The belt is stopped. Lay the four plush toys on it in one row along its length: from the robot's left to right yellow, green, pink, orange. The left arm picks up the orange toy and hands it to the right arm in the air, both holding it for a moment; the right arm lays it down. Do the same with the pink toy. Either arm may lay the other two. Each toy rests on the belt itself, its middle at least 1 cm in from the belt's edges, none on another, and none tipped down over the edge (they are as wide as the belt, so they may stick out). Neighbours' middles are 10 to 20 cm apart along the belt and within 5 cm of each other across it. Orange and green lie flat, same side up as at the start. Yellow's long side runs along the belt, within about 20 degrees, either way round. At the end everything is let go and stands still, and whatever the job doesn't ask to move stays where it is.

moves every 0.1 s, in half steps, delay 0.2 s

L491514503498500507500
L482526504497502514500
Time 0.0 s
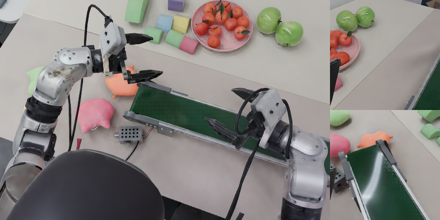C570 R526630302426533559565509576084e551629232 L494629331595520525526497403085e430634282

L467548508495504527500
L457564512492504535500
L467550510495502527500
L467548510495502527500
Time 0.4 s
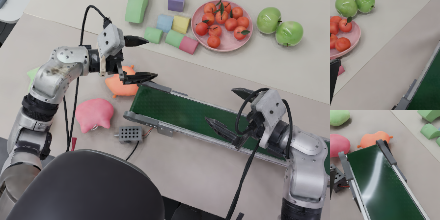C570 R526630302426533559565509576084e551629232 L489636332592534522525497403085e428632283

L461554510495504532500
L466544511495502527500
L466548511493504528500
L460554513493504533500
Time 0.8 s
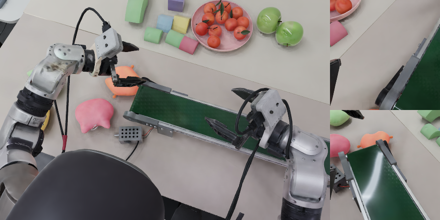C570 R526630302426533559565509576084e551629232 L483645333585550519523498403085e425629284

L463546514495502527500
L464546511495502526500
L464544511496502525500
L463544514497502527500
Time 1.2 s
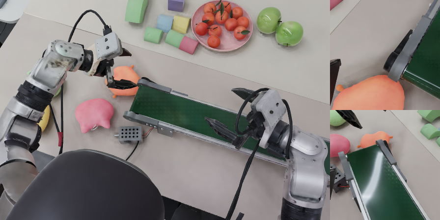C570 R526630302426533559565509576084e551629232 L478654334576563514521497402085e425627286

L474528510498500518500
L478522508499500515500
L479518508499500513500
L478518510499500515500
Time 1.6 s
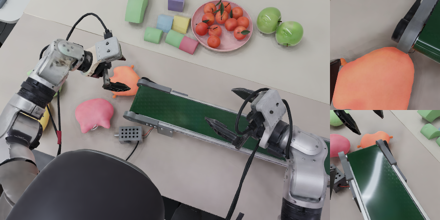C570 R526630302426533559565509576084e551629232 L473660335568572512520497402085e426625287

L482516509499500513500
L484512508500500511500
L486510507499500509500
L488510507501500508500
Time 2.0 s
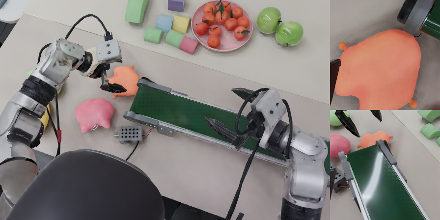C570 R526630302426533559565509576084e551629232 L470664336562578511519498402085e427625288

L490510508501500508500
L492506507
L494502507
L497498503
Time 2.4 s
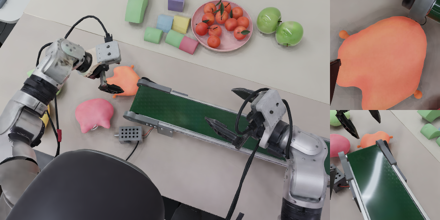C570 R526631302426533559565509576084e551629232 L468666336558581510519498402085e427625288

L500496504
L500494504
L500496504
L500494504
L500496504
L499496503
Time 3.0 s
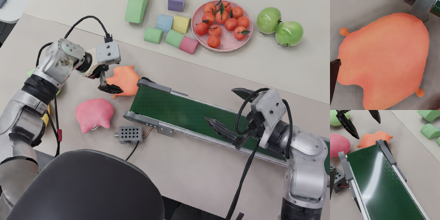C570 R526631302426533559565509576084e551629232 L468666337558581510519499402085e428625288

hold
hold
hold
L500512504498500501487
L501526508498500501487
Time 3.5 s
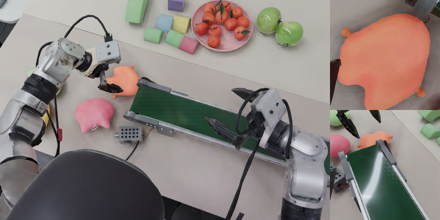C570 R526631302426533559565509576084e551629232 L468666337558581510519499402085e428625289

L501540508498500501493
L500546504
L497540503
L498536501501498502500
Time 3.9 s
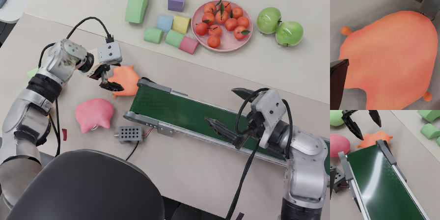C570 R526631302426533559565509576084e551629232 L468671338558581509519497402073e431625289

L497522503503484501500
L497514503501470502500
L495508504498458501500
L493506505496454501500
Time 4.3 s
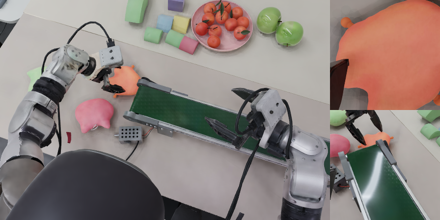C570 R526631302426533559565509576084e551629232 L468675339557581515526500404073e432627288

L491508503496452501500
L493508503497454499500
L492508501497454499500
L492506501496454500500
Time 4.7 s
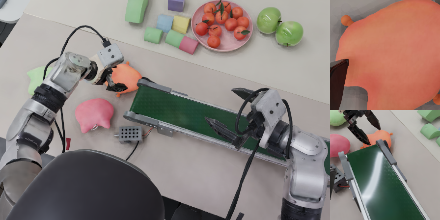C570 R526631302426533559565509576084e551629232 L467675341550581530552500415073e430631286

L492506501496454501500
L489508500496454501500
L487508500496454501500
L485508501496454501500
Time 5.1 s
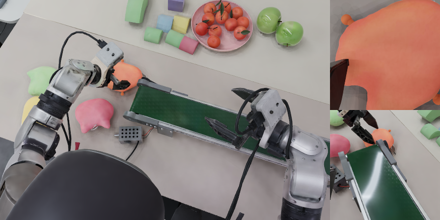C570 R526631302426533559565509576084e551629232 L467675343541581543573499432073e433635283

L485508501496454501500
L485508501497454503500
L483508500497454503500
L483508500498454505500
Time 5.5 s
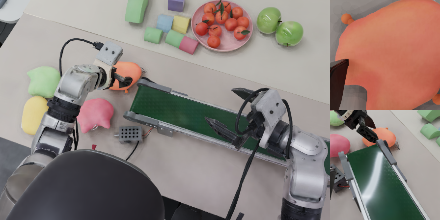C570 R526631302426533559565509576084e551629232 L466675344529581552589497455073e440639282

L481508501498454505500
L483508500498454505500
L483508500498454505500
L483506500498456505500
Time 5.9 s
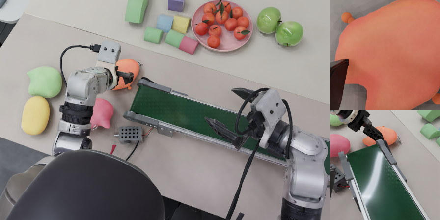C570 R526631302426533559565509576084e551629232 L465675345514581557598497481073e450641280

L487508499498472505500
L490508497498488505500
L498506494498500507500
L504506492498502505500
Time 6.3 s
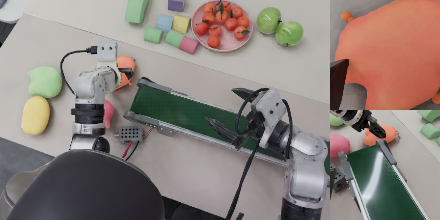C570 R526631302426533559565509576084e551629232 L463675346502581558600497501073e457641279

L505506492498504505500
L508506493498504505500
L506506493
L504506494
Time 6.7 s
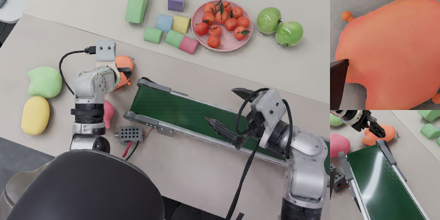C570 R526631302426533559565509576084e551629232 L462675346500581558600498502073e457641279

L505506496
L505504496
L503504497
L501504497
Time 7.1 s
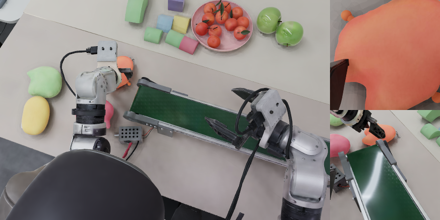C570 R526631302426533559565509576084e551629232 L463675346499581558600500501073e457641279

L501504497
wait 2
L501500497
L501496497
L500488500499500498512
L500478500500500500512
L500460506504502499507
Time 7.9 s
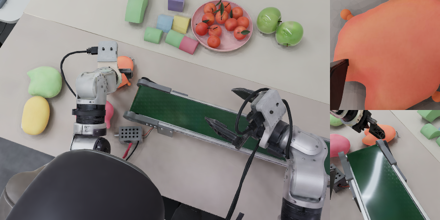C570 R526631302426533559565509576084e551629232 L463676344499583556600500500078e457641279

L497440516508504499500
L499444520509518501500
L501456519507530502500
L506466517507540502500
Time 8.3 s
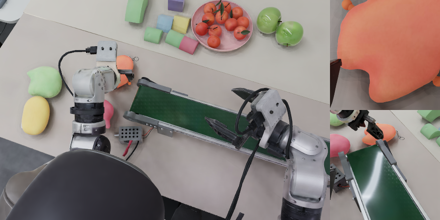C570 R526631302426533559565509575084e551629232 L462672343501584554600501496084e455640281

L511474511504542500500
L512478508503544501500
L512478510502544499500
L511478511502544499500
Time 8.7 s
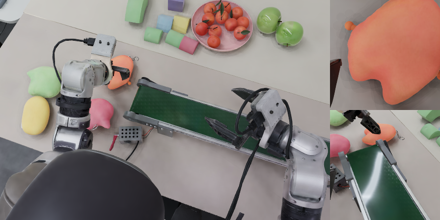C570 R526631302426533559565509575084e551629232 L461669344512585552596503472084e446637284

L511478511502542499500
L513476512504542499500
L514472514506542498500
L513470517506544498500
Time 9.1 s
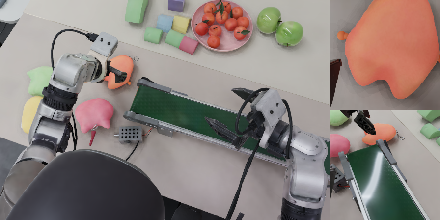C570 R526631302426533559565509575084e551629232 L461669344523587544586503448084e436631287

L511470517506544498500
L509470518506544498500
L508470516506542498500
L506468517506542498500
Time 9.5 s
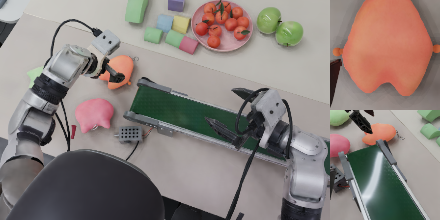C570 R526631302426533559565509575084e551629232 L462667344533588534569502428084e431625290

L503468518506542500500
L501472519508528499500
L499474520510512498500
L501472521511502496500
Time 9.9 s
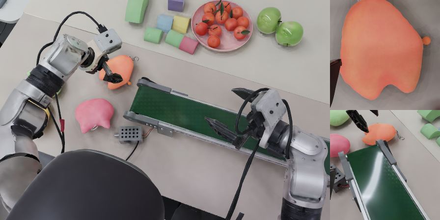C570 R526631302426533559565509575084e551629232 L463666344540589524550501413084e430620291

L501470521511500496500
L501470521511498496500
L501470521511498496500
L503474518509500495500
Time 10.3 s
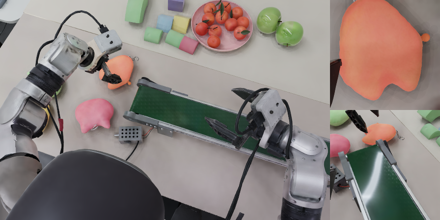C570 R526631302426533559565509575084e551629232 L463666344540589523549501413084e430620292

L502484512505500496500
L501492508
L499496503
hold
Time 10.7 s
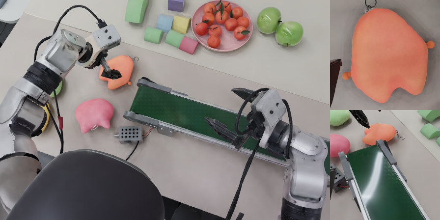C570 R526631302426533559565509575084e551629232 L463663346541587527549504413084e430619292

hold
hold
L503512503504504494500
L507522506507508489500
L508544510508510482500
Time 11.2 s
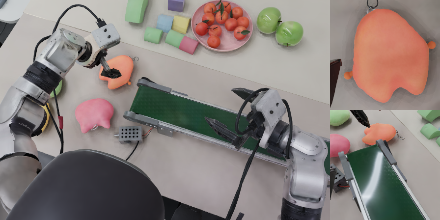C570 R526631302426533559565509575084e551629232 L463663346542586527548504413084e430620292

L508556510509510479500
L505546509507508485500
L500538504506504493500
L497538499
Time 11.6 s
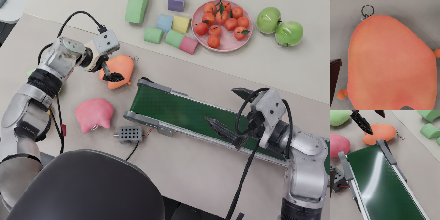C570 R526631302426533559565509575084e551629232 L465671348553580529544503410084e431623291

L499536498
L497532497
L495526498
L497522497
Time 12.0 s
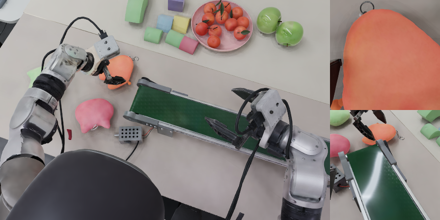C570 R526631302426533559565509575084e551629232 L465676348554579529543504410084e434625291

L494524496
L493526492
L490528491
L490528491495498504500
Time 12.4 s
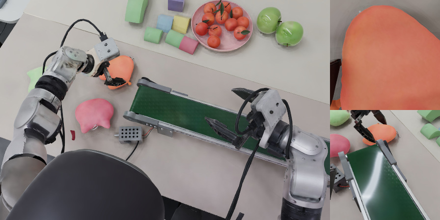C570 R526631302426533559565509575084e551629232 L465677349556577530543505410085e435626291

L489528489493498505500
L489526487494498507500
L489524487494498507487
L491522486494498507487
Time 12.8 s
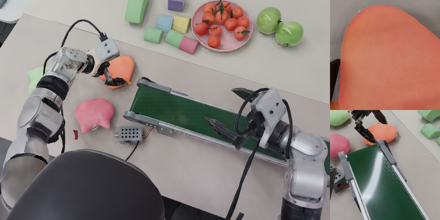C570 R526631302426533559565509575084e551629232 L465678349556577531543505410085e436626291

L491522486493498505490
L491520488495500504491
L492518490495500504491
L494516489495500504491
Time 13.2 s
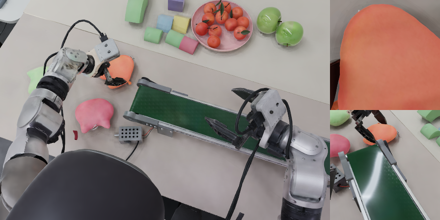C570 R526631302426533559565509575084e551629232 L465678349556577531542505410082e436626291

L494516489495498504490
L494516489495498504490
L492518490495498504490
L492518490495498504490
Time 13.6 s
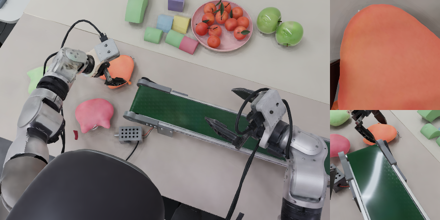C570 R526631302426533559565509575084e551629232 L465678349556577531542505410082e437626291

L492518490495498504490
L494516489
L494516489495500504490
L494518489495498504490
L492518490495498504490
L492518490495498504490
L492518490495498504490
L494518489495498504490
L494516489495500504490
R497502499507498495489 L492502490495498504490
R495504498514496491489 L492488490495498504490
R490506497523490483494 L504462482494502502490
